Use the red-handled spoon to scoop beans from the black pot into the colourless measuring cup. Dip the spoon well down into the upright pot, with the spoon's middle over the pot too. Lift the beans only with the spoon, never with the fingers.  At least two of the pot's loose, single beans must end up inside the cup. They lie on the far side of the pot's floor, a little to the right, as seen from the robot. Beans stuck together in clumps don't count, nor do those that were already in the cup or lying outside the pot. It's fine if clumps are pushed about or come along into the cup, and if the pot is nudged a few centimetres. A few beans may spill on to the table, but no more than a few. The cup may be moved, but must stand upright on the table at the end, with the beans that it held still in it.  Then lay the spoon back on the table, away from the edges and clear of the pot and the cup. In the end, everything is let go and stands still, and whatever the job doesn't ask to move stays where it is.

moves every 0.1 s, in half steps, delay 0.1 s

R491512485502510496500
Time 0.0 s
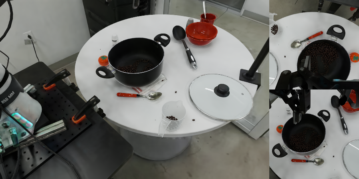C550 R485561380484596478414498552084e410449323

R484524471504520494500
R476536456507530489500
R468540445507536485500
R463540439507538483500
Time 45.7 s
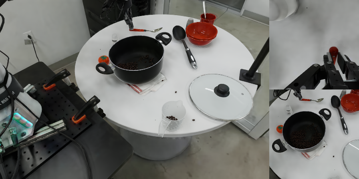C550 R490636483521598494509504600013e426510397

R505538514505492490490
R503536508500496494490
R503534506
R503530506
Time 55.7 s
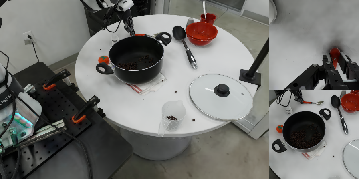C550 R492647484531595494515501599016e423521400

R467380433469492532490
R460360426467490539490
R448350427468488546490
R441346431470486550490
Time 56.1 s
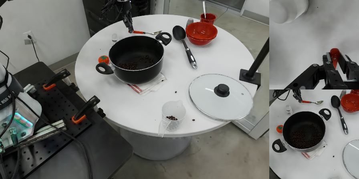C550 R489636476520596479512518598016e424513398

R437342433472484552490
R435338434474484552490
R441336435478484550490
R447336433478484550490
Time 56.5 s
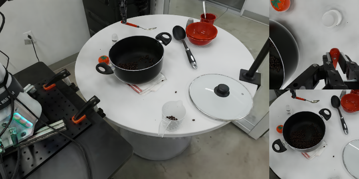C550 R480616466499593464500536593016e427501393

R463346419480486551490
R476354404480488551490
R496384401484490545490
R508408404489492539490
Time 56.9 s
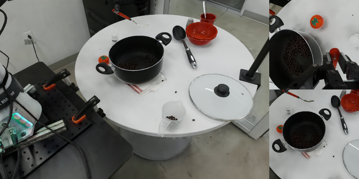C550 R473596453479585451484547587016e430494389

R514426409491492535490
R510444431494494528490
R514454429496492528490
R520462423498492530490
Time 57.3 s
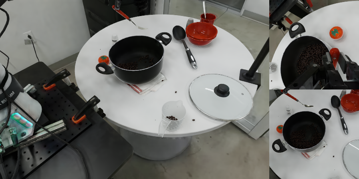C550 R475588440467576445473549583016e435492385

R527464412499490532490
R538474407503488536490
R542482407505486539490
R539486421507488535490
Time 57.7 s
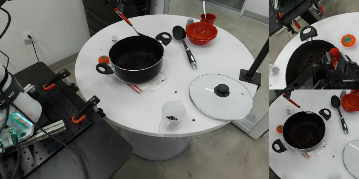C550 R479587428458569441461545581016e440492383

R544500429511484537490
R547514436513482537490
R538512455512484529490
R541518465514484527490
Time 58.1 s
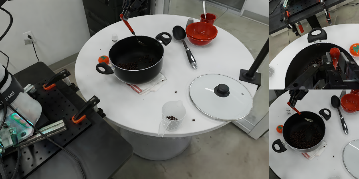C550 R484589418448563442449532580016e447493380

R542518477514482525490
R544516482516482523490
R541508487511486517490
R535508493507492509490
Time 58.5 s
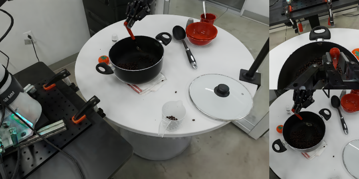C550 R487595413443559443440518578016e451498379

R530506498504494502490
R526504502
R524504504
R526504502
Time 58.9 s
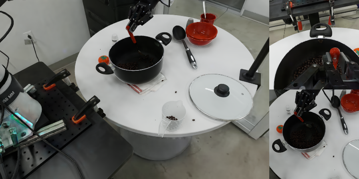C550 R488598413442558443438514577016e454502379

R526500500
R526500500
R526500500
R526498500
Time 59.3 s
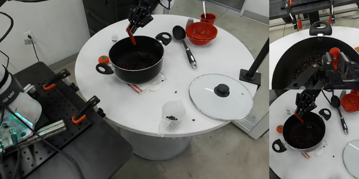C550 R488600413442558442438514577016e454504379

R526494500
R526490500
R526488500
R524486500
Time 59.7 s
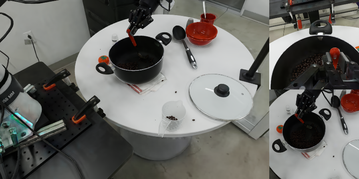C550 R489602413442558442438514577016e455505379

R522488500
R514490499
R506494498
R500496498
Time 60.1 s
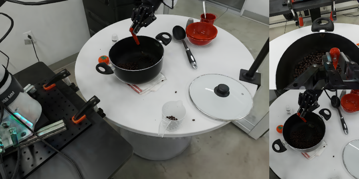C550 R492600413444560443437514577016e456505379

R496498498
R494498498
R496498498
hold
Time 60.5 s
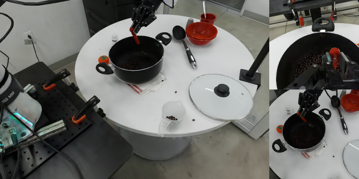C550 R492600413444560442437514576016e456506379

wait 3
R498508498
R496518498
R496524498
R496530498
R498530500
R500528502
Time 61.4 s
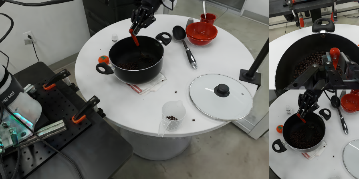C550 R491602412443558442437515576016e456506379

R502522504
R502518506
R499516508
R497516512502496496490
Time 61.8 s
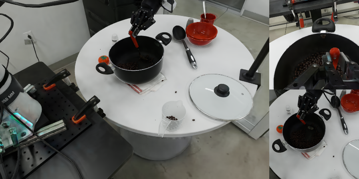C550 R491603412443557441437515576016e456507379

R491516513502494496490
R485516515502490496490
R483514515502490496490
R481514512502488496490
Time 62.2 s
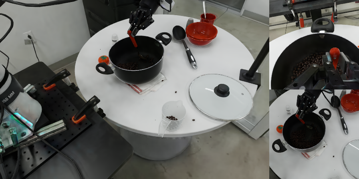C550 R489603413444557440435515574016e455507380

R481514508504490496490
R482512505504490496490
R484508501504492496490
R486508501506492498490
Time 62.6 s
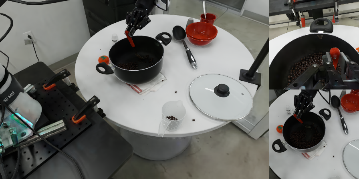C550 R486604414448557437431516571016e453507381

R488486501502500496490
R488466499500508494490
R486454503497520490490
R480446504491530487490
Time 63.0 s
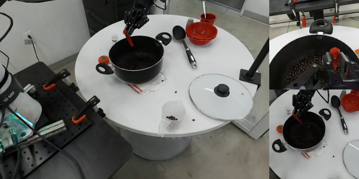C550 R485603415449557436431516570016e452505382

R473458510487540487490
R471474514485548489490
R473490516483550489490
R476500518483552489490
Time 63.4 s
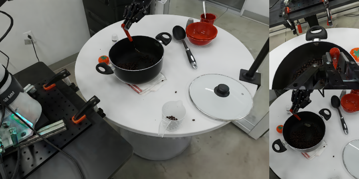C550 R483597417443557441444525579016e452502380

R482504521481552486490
R486508523481554486490
R492512525481552486490
R496516528481552486490
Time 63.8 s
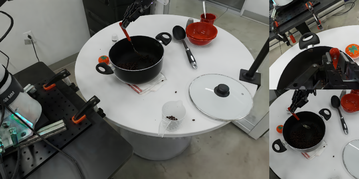C550 R481597419434556450464536586016e453502379

R502524528485544489490
R504530526489536491490
R508532527495526494490
R510532527497522494490
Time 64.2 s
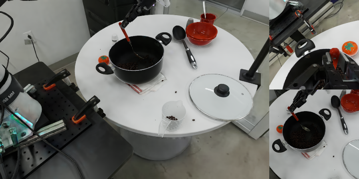C550 R480599421428555457481544588016e454503379

R512532529497520494490
R512530529497520492490
R514530529497518492490
R512524525498516494490
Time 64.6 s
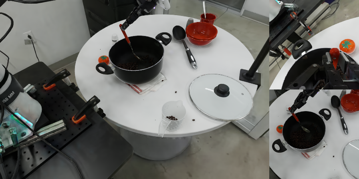C550 R481602422427555460487546588016e455505379

R510518523500514496490
R510516521502512496490
R510514519502510496490
R511512517502510496490
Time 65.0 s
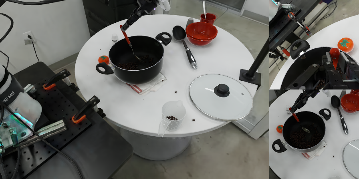C550 R481603423426555461489547587016e456507379

R509512517502510496490
R507510515500508496490
R505508508
R502504504
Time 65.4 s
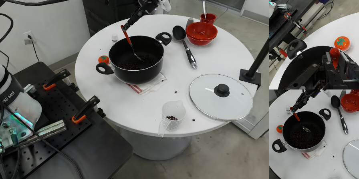C550 R482604425426557464493547588016e456507379

hold
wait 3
R500504500500502500490
R498510498502504500490
R498516498
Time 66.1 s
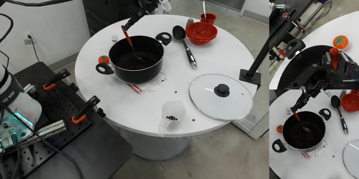C550 R482605426426557465494547588016e456508379

R496522496502504498490
R495522494
R491522491
R491518491500500498490
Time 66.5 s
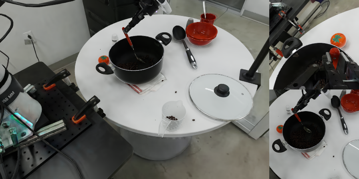C550 R483608426426558467496546589016e456508379

R491518491
R491516493502500498490
R491516493
R490514495502498498490
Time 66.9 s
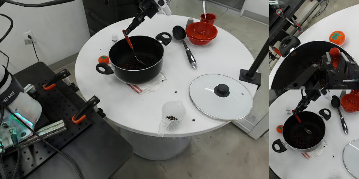C550 R483610426427560467498546589016e456508379

R492510495
R494508498504496496490
R498508500504496496490
R502508500504496494490
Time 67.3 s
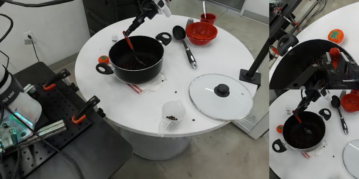C550 R483612426427561468499545589016e456508379

R506508500506496495490
R508506501507496493490
R510504501507496493490
R512502501507496493490
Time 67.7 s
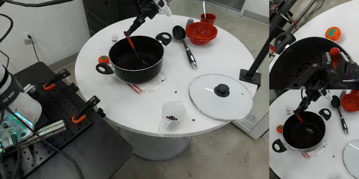C550 R485613427429563469500544590016e456508379

R510502501507496493490
R510498501507496493490
R508496501507496493490
R508494499507494493490
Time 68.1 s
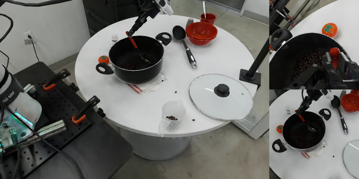C550 R487614429431566471502542591016e456508379

R508490499506494495490
R508490499506494495490
R508490499506494495490
R508488497504494494490
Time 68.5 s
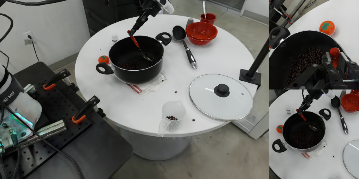C550 R489613430433569472504541591016e456507379

R508486497504494494490
R508484497505494492490
R508482499507494493490
R506482497507494491490
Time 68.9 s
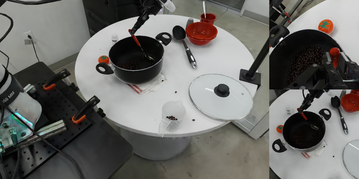C550 R490612431434570473505540592016e455506379

R504484494509494489490
R499488492509496485490
R495490492510496481490
R490490495508500479490
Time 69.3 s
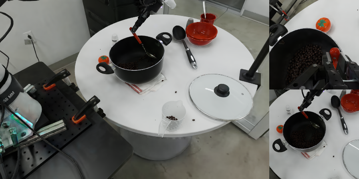C550 R492611432437574475507537593016e454503379

R486486499506504476490
R486484503504512474490
R483482507504516474490
R483482507504520474490
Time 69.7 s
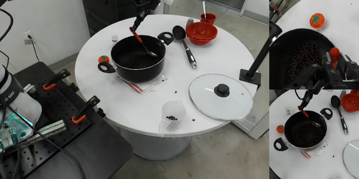C550 R492611435445581479515534593016e449496379

R483482507504522474490
R484482505504522474490
R484482505504522474490
R484482503504522474490
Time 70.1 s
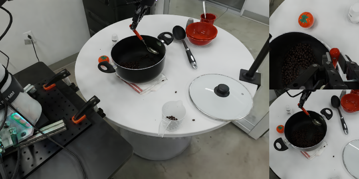C550 R492610439454588487530530591016e444489378

R484482501506524474490
R482484499510522473490
R480484496512520471490
R473488486517512465490
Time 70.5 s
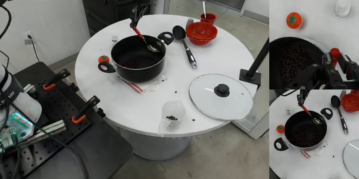C550 R493610442465594495546522586016e438483377

R466488477521504464490
R460488473519498469490
R458486468516496475490
R459486466514494479490
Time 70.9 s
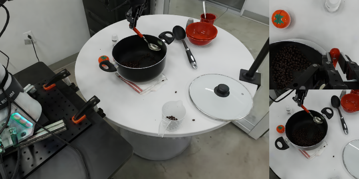C550 R492611442482598504553506584016e432476374

R461488465514494481490
R459492465511492483490
R457494466511492485490
R460492473507490491490
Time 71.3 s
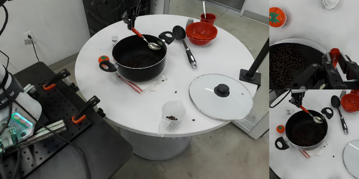C550 R490611441493599511555495584016e428472372

R464490477504490494490
R467488481504490498490
R471488484502490500490
R473490486502490500490
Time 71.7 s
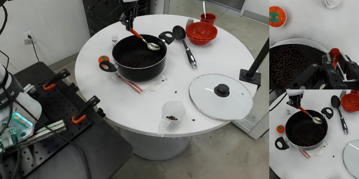C550 R489611439496599512554492583016e426470371

R473490488502490500490
R477492490502492500490
R483494493502494500490
R490496495
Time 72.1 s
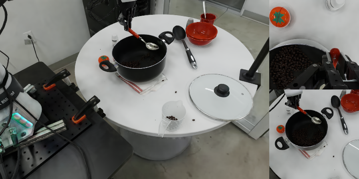C550 R486610438496599513552491585016e425468369

hold
hold
R504502502
R504504504
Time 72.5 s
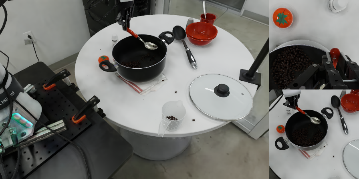C550 R485609437496599513550491586016e425467368

R504504504
R504504502
R504504502
R504504502
R504504502
R504504502
R504504502
R504504502
R504504502
R504502502
R504502502
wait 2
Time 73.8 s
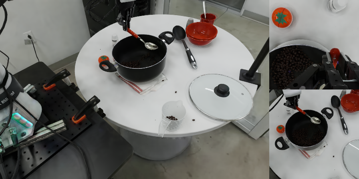C550 R485610437496599513551491586016e425468368

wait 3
R495482490496496500490
R494464481492494497490
R496452453488492499490
R496442425484492499490
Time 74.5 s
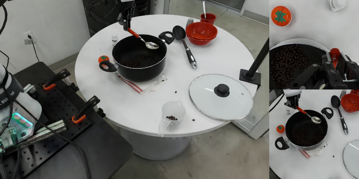C550 R486609437497599512549491587016e425467368

R494444401482496503490
R491450385480498504490
R487458389482500505490
R487466389482500505490
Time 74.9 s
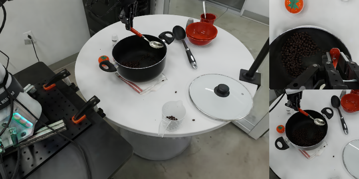C550 R489604427497600505547497588016e424463363

R487474389484500505490
R489476385484502505490
R490480383483502507490
R492482383483502507490
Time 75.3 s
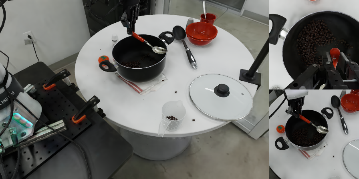C550 R492601413497600498547503588016e423460357

R491484385483502507490
R491488385485500507490
R491492385487500507490
R491494393487500509490
